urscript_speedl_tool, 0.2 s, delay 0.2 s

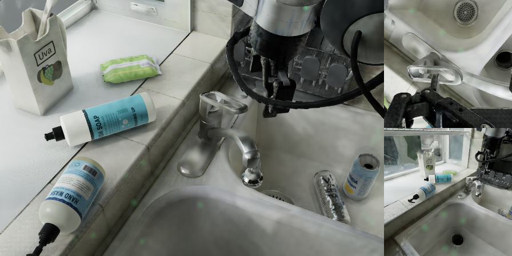R 114 417 531, -4 97 25, 14 25 -96, 87. Camera 569, 0 68 73, 100 0 0

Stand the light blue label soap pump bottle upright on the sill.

speedl(in_tool([-0.096, 0.015, -0.019, 0.05, 0.03, -0.29]), a=5)
rq_move(1)
